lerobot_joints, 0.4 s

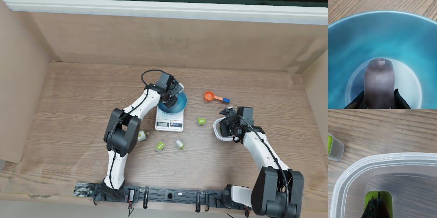R joints -3 83 45 -24 -10 -18, 331 -248 94, 47 15 -87, 28 -96 -2, 3. L joints -23 124 96 -34 11 20, 470 18 92, 35 -35 -87, -72 -70 -1, 21. Camera -18 32 928, 46 3 -89, 5 -100 0
{"right_j1.pos": -3.0, "right_j2.pos": 83.2, "right_j3.pos": 45.2, "right_j4.pos": -24.4, "right_j5.pos": -10.0, "right_j6.pos": -17.7, "right_grip.pos": 3, "left_j1.pos": -22.7, "left_j2.pos": 124.2, "left_j3.pos": 95.8, "left_j4.pos": -34.0, "left_j5.pos": 10.9, "left_j6.pos": 20.2, "left_grip.pos": 23}

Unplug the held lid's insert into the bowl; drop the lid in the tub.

{"right_j1.pos": -3.0, "right_j2.pos": 83.1, "right_j3.pos": 42.9, "right_j4.pos": -20.6, "right_j5.pos": -9.1, "right_j6.pos": -17.0, "right_grip.pos": 0, "left_j1.pos": -23.1, "left_j2.pos": 126.2, "left_j3.pos": 94.8, "left_j4.pos": -31.8, "left_j5.pos": 11.1, "left_j6.pos": 19.1, "left_grip.pos": 0}
